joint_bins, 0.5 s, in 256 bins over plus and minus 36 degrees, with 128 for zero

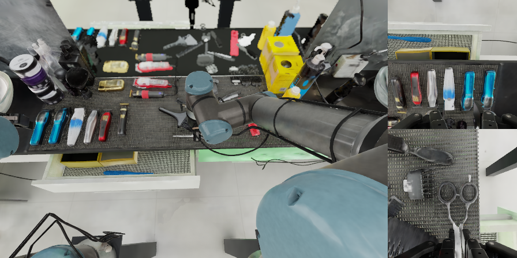R joints 107 -76 120 -134 -90 -71, 427 -38 37, 0 0 -100, -100 4 0, 14. L joints 100 -112 127 -125 -94 10, 372 490 237, 34 0 -94, 0 100 0, 46. Camera 62 -6 747, 48 -3 -87, -4 -100 1

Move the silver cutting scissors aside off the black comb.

128 131 129 124 128 128 0 128 128 128 128 128 128 134
